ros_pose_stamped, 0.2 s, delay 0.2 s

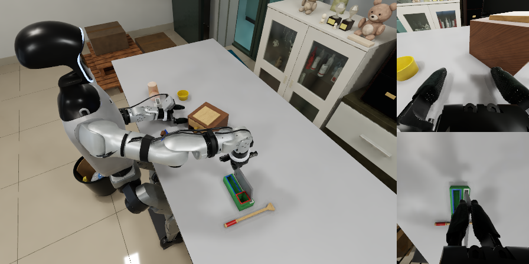R 366 -255 93, 11 9 -99, 99 -9 10, 6. L 348 129 27, 95 -19 -24, -20 -98 -4, 78. Camera 63 -555 719, 31 59 -74, 89 -46 0
right_pose: {position: {x: 0.3659, y: -0.2555, z: 0.0927}, orientation: {x: 0.736, y: 0.674, z: 0.068, w: 0.004}}
right_gripper: {position: 0.0063}
left_pose: {position: {x: 0.3480, y: 0.1290, z: 0.0274}, orientation: {x: 0.783, y: -0.092, z: 0.613, w: 0.049}}
left_gripper: {position: 0.0780}

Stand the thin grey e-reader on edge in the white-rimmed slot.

right_pose: {position: {x: 0.3654, y: -0.2564, z: 0.0919}, orientation: {x: 0.736, y: 0.673, z: 0.075, w: -0.001}}
right_gripper: {position: 0.0000}
left_pose: {position: {x: 0.3481, y: 0.1292, z: 0.0275}, orientation: {x: 0.783, y: -0.092, z: 0.613, w: 0.049}}
